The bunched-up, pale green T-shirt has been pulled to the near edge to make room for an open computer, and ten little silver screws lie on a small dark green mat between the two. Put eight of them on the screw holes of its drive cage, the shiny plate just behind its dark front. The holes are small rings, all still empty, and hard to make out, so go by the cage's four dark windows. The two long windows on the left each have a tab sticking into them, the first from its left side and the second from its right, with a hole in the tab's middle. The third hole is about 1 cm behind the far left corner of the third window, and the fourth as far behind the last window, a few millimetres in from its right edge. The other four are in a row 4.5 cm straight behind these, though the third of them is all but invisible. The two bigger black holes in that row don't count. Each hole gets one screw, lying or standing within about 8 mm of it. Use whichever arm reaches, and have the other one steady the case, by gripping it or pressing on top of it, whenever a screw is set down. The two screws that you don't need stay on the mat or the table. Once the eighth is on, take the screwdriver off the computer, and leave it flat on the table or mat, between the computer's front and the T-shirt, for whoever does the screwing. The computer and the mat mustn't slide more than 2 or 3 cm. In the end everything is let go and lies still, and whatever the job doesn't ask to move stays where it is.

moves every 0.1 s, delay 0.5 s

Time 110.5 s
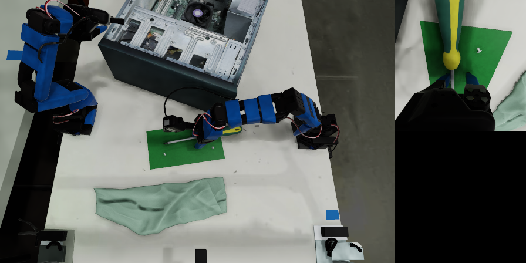C570 R508668305468595495475496597024 L456616363539567563486572432016

R507471497500498503500
R516465490499496506500
R524465484499493507500
R524469482499491508500
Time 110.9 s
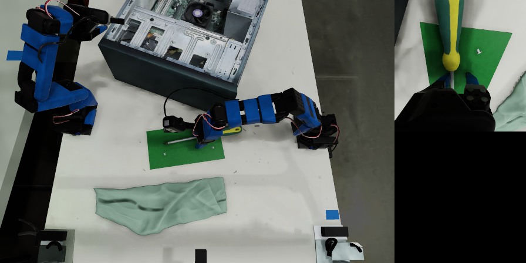C570 R509668305470595496475496597024 L456616363539567563486572432016

R522475483498492509500
R516484488499494506500
R510488492499496504500
R505494497
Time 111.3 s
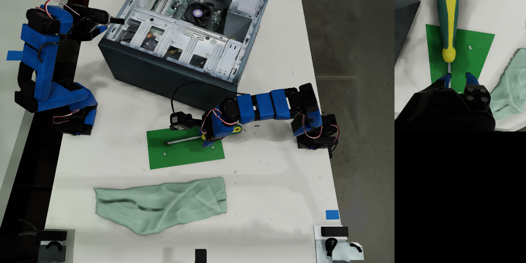C570 R514657302467594494470496595024 L456616363539567563486572432016

R502497499
hold
hold
hold
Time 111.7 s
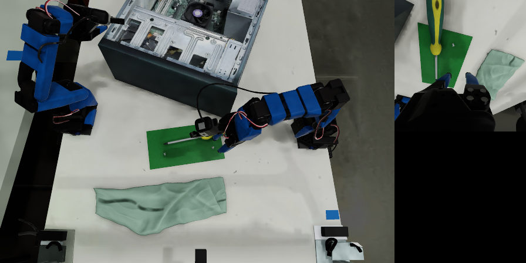C570 R521649296459591488461494592024 L456616363539567563486572432016

hold
hold
hold
hold
hold
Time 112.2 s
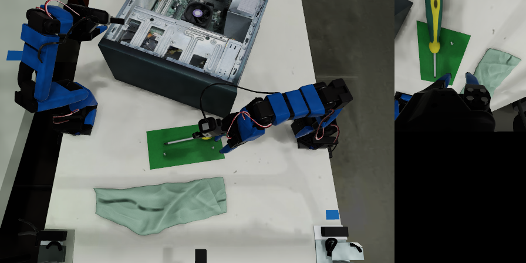C570 R522648295458590488460494591024 L456616363539567563486572432016

hold
hold
hold
hold
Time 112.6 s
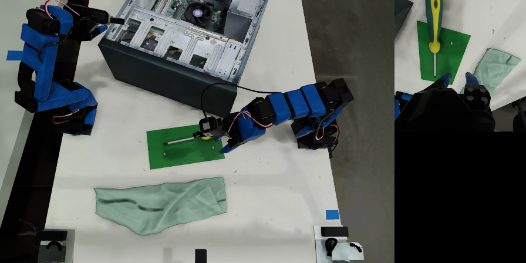C570 R522647296458590487460494591024 L456616363539567563486572432016

done
